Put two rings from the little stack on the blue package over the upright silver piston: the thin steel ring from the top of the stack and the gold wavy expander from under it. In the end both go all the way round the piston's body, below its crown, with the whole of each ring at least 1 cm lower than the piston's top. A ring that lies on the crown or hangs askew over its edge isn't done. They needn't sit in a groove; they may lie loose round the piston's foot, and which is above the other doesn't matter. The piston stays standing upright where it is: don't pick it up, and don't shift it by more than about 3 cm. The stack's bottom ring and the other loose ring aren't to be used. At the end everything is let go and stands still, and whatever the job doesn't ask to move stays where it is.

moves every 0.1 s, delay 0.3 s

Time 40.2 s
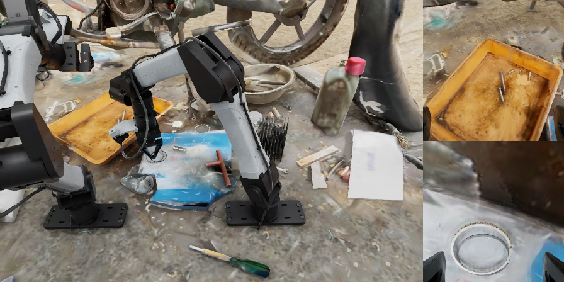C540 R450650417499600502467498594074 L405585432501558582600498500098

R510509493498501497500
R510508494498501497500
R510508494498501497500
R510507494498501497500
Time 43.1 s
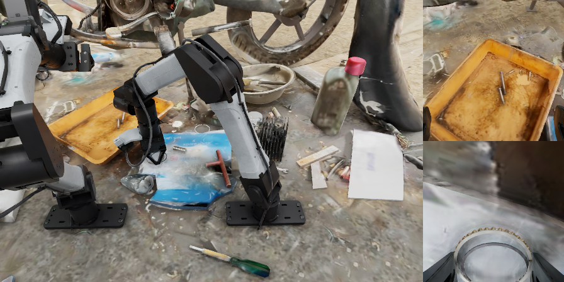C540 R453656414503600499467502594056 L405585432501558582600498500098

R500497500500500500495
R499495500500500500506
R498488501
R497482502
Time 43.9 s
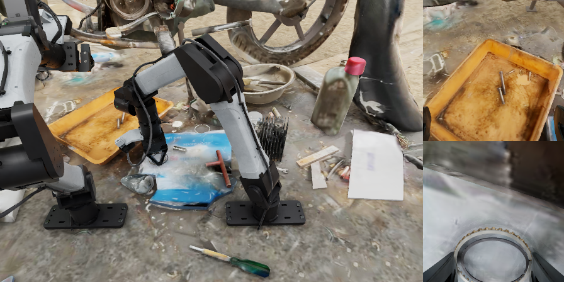C540 R455655413506600496467506594056 L405585432501558582600498500098

R490481508504500506500
R492484507504500505500
R492484507504500504500
R492485507504500504500
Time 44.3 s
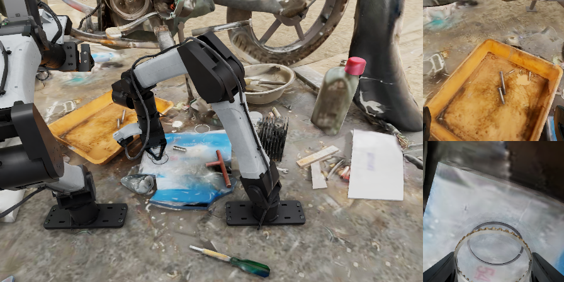C540 R455650413506600496467506594056 L405585432501558582600498500098

R493486506504500504500
R496491504503500503500
R498496503
hold
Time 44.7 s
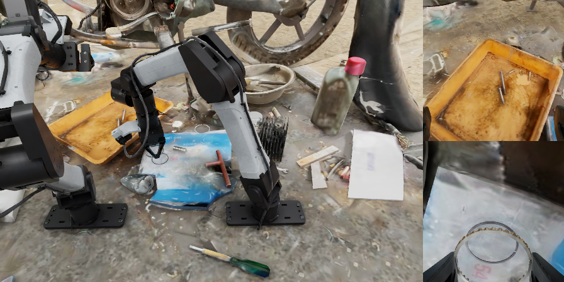C540 R453647414503600498467503594056 L405585432501558582600498500098

hold
hold
hold
R508492504500502498500
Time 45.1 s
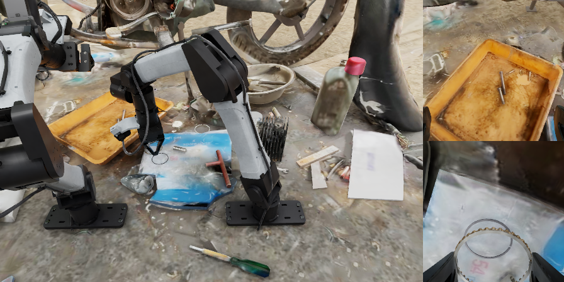C540 R453646414502600499467502594056 L405585432501558582600498500098

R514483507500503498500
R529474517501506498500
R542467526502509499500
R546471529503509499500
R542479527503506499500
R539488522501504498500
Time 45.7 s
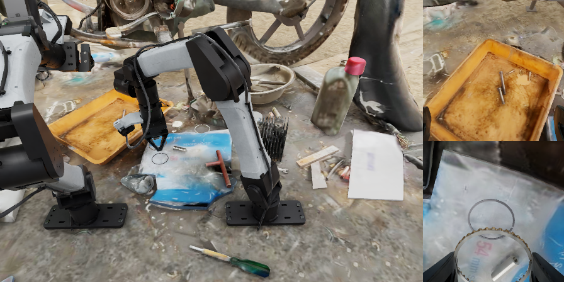C540 R461639417505600496473505596056 L405585432501558582600498500098

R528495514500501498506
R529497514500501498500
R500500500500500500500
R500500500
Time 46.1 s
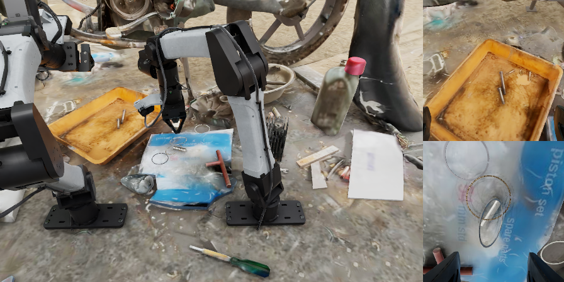C540 R472633425506600499482502598051 L405585432501558582600498500098

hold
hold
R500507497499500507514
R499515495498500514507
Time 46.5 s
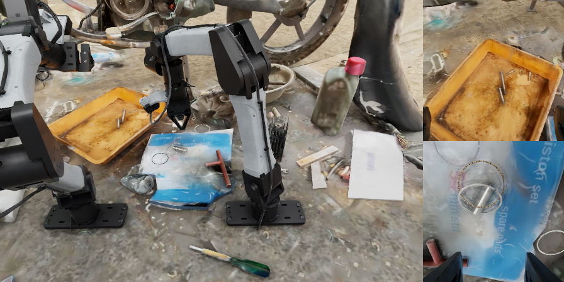C540 R474633427506600500483501598048 L405585432501558582600498500098

R502521490496500519509
R508523486493500520506
R514525486491501520508
R514526489492501521500
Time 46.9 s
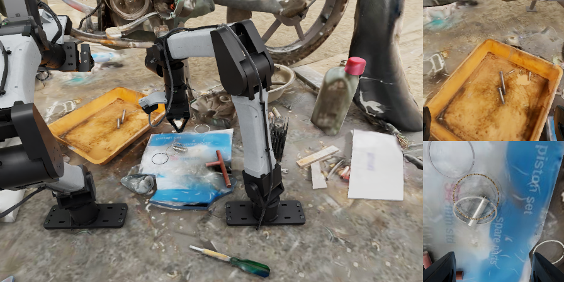C540 R471635427497600502482497598059 L405585432501558582600498500098

R503526483492497521500
R499524478492495520500
R499519481493496516500
R498516483494496511500
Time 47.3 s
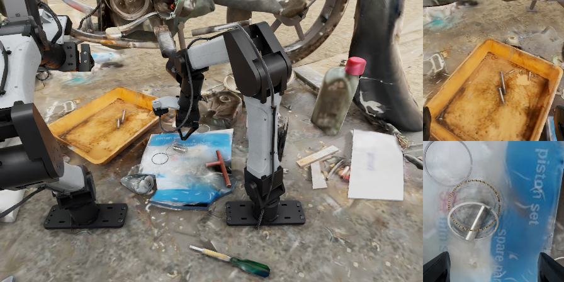C540 R474641427476597501486496599067 L405585432501558582600498500098

R496514486495497507500
R497514488496497504500
R498515489496498502500
R499517489496498501500
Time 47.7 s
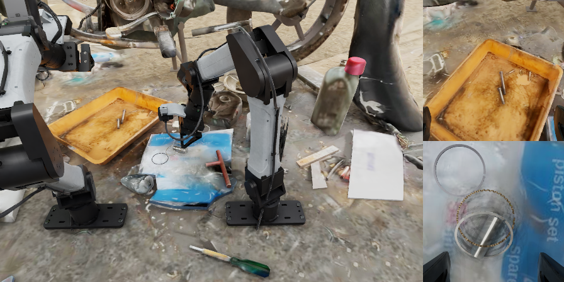C540 R474646424463593496484497599067 L405585432501558582600498500098

R498519488495498500500
R499519487494499500500
R500519487494499500500
R501518486493499499500
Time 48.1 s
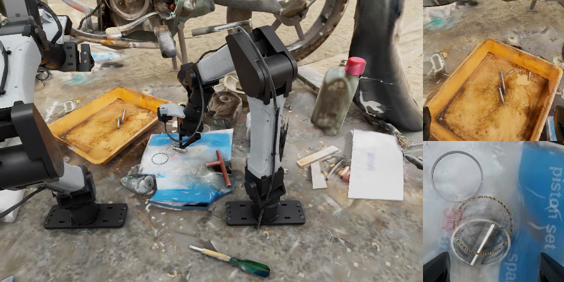C540 R473647425460592498484495599067 L405585432501558582600498500098

R501518485493499499500
R501517486493499499500
R501517485493498499500
R501514488495499499500
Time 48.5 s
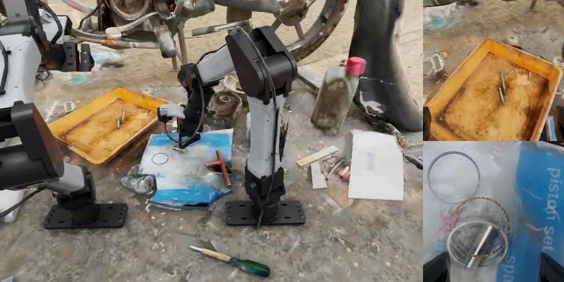C540 R472647425459591498484495598067 L405585432501558582600498500098

R500507493497499500500
R499502497
hold
hold
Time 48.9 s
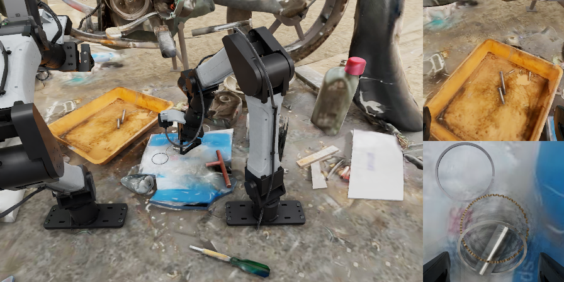C540 R473651422461592493483500598067 L405585432501558582600498500098

hold
hold
R499502500498504500500
R499503501496509501500
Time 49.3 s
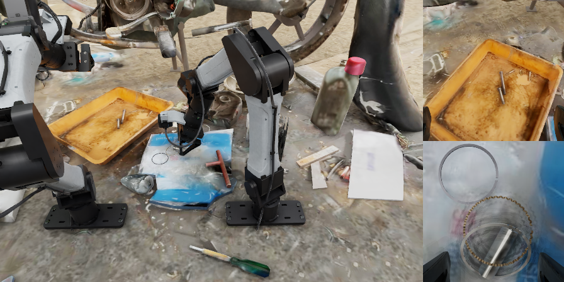C540 R473651421460591492482501598067 L405585432501558582600498500098

R498505500495512500500
R498505499494513500500
R499505500494510499500
R499504500496508499500
R499502500498505500500
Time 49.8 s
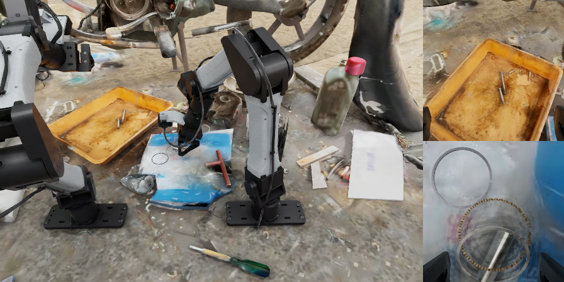C540 R472652422459591493489503599067 L405585432501558582600498500098

R499500501499503500500
hold
hold
hold
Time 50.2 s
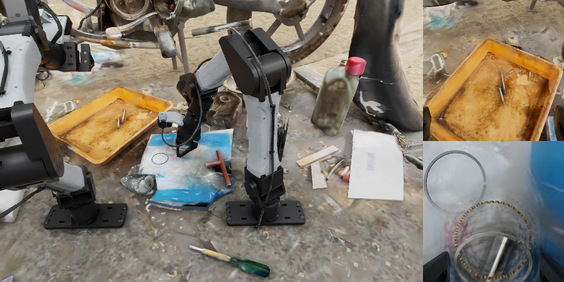C540 R471654422459591492497507600067 L405585432501558582600498500098

R500499500500501500495
R500499501500500500495
R500499500500500500490
R500499500500500500490
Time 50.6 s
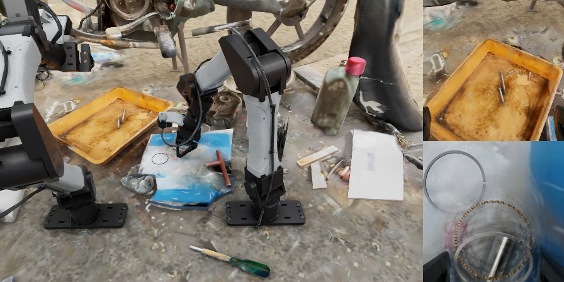C540 R471654422459591492497507600066 L405585432501558582600498500098

R500499501500500500490
R500499501500500500491
R500499501500500500495
R500499501500500500495
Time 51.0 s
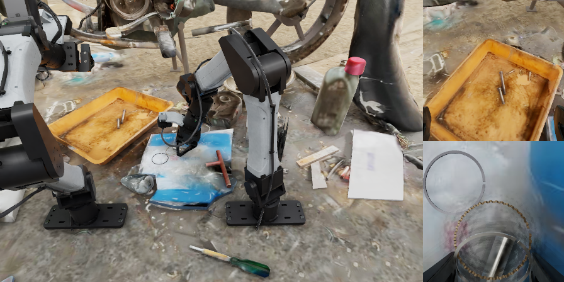C540 R471654422459591492498507600055 L405585432501558582600498500098

R500499501500500500495
R500499501500500500505
hold
hold
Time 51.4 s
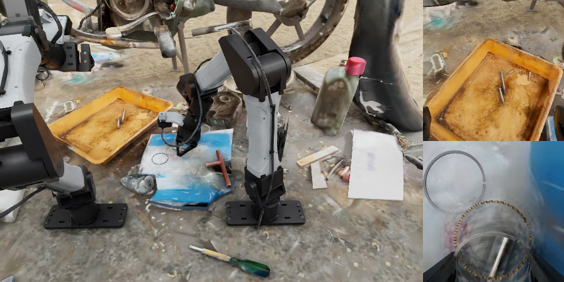C540 R472654421459591492498508600055 L405585432501558582600498500098

R500499502
R500499502
R500499502
R500499502
R499499502
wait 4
R500498501
R500496500
R501494500
R501491501
R501486502502500498500
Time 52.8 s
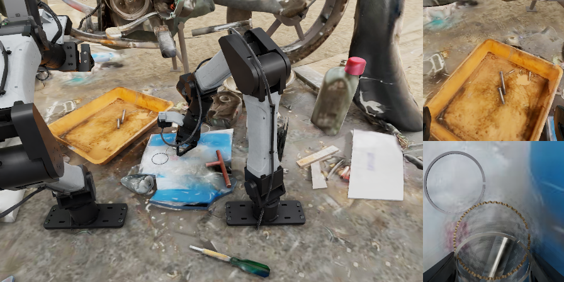C540 R471654422459591492498508600055 L405585432501558582600498500098

R500481503503500495500
R503473504505500489500
R505467504507500484500
R504474506508500488500
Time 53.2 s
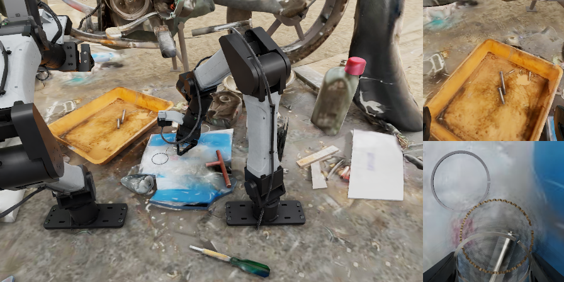C540 R472652421461592489498511599055 L405585432501558582600498500098

R503484508509501493500
R504492506506501496500
R504494502504501497500
R502493502504500499500
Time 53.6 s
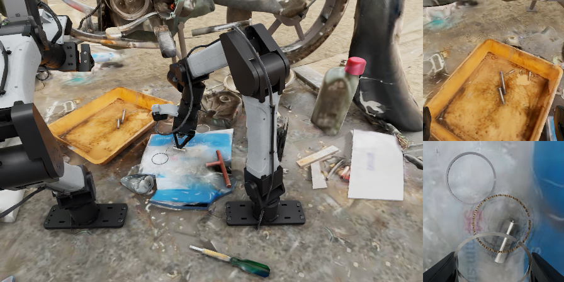C540 R472645421473596490498509600055 L405585432501558582600498500098

R501493502504500499500
R500494501503500500500
R500495501
R501498500
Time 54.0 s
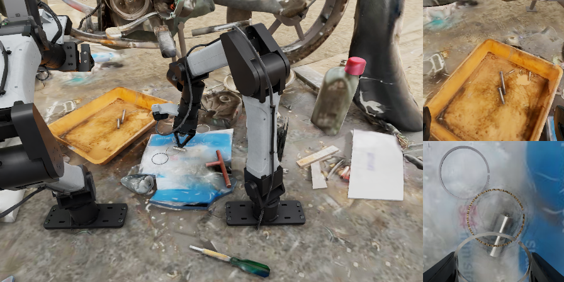C540 R473645422475597492499507600055 L405585432501558582600498500098

hold
hold
hold
hold
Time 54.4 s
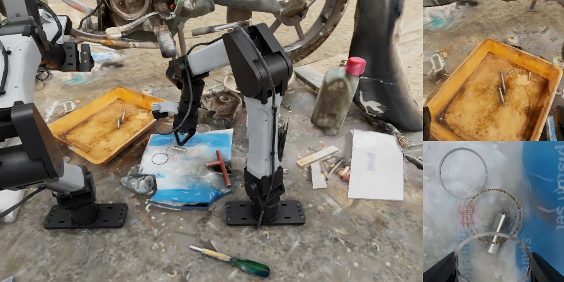C540 R473643422475597495499505600055 L405585432501558582600498500098

R509495504500500498500
R518490509500501496500
R526484518501502494500
R533482527503502493500
R537483529503501492500
R527491521503499494500
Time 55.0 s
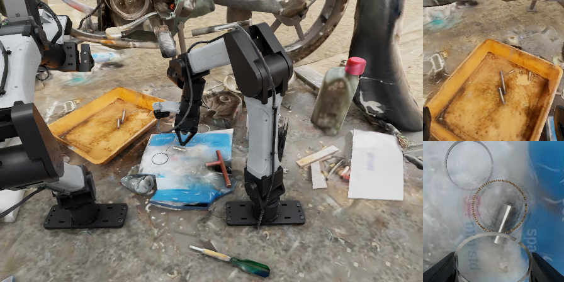C540 R476642421479597492500508600055 L405585432501558582600498500098

R528496520502499494500
R533498520500499492500
R540496525500501491500
R529501521499500493500
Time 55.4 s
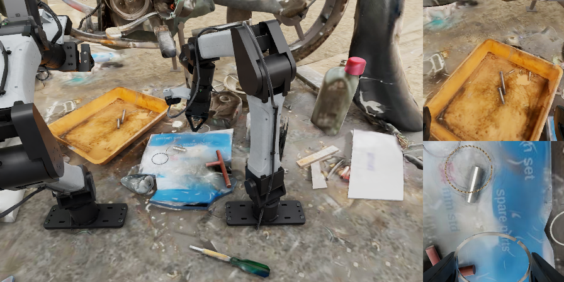C540 R486635429485599497504504600055 L405585432501558582600498500098

R530505519498499492500
R534506521498499491500
R541506525498500490500
R532506519499499492500
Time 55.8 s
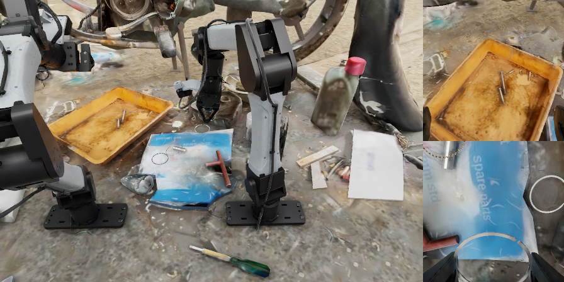C540 R495631435491600498507502600055 L405585432501558582600498500098

R532508518498499492500
R535509519497499491500
R543510525497501490500
R533510518497500492500
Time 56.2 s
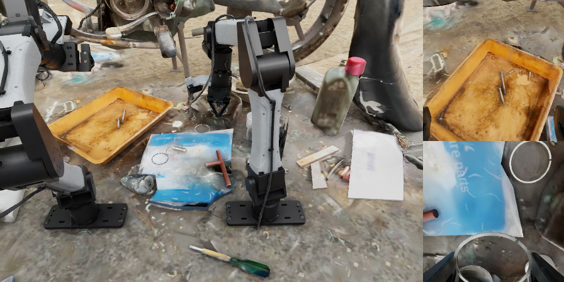C540 R504630441498600499509501600055 L405585432501558582600498500098

R533512517497499492500
R536513518497499492500
R541515521497500491500
R535514515496500492500
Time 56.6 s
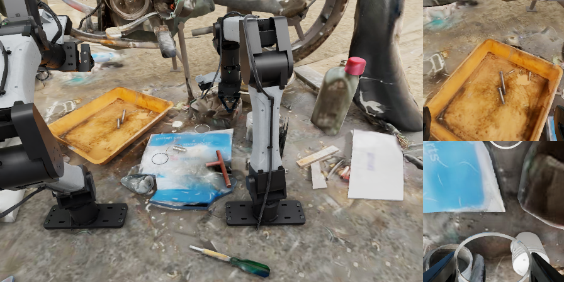C540 R514631448506600499511500599055 L405585432501558582600498500098

R529516512496499492500
R525516510497499493500
R524518510497500494500
R524518508496500495500
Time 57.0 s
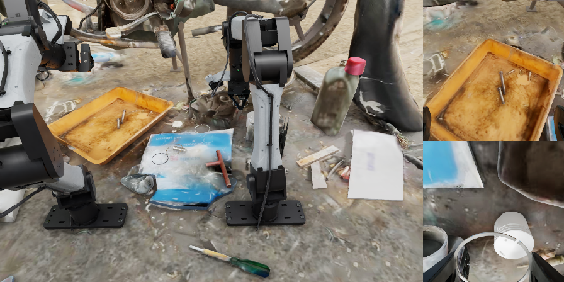C540 R523632453512599499513499599055 L405585432501558582600498500098

R520516509497500496500
R518515509497500496500
R516514509498499496500
R515515508498499497500
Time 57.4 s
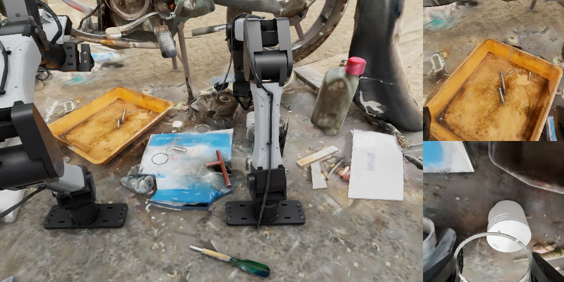C540 R528634455516599497514500599055 L405585432501558582600498500098

R516515507498500497500
R516515506497500497500
R513514505497500497500
R510513504497499498500
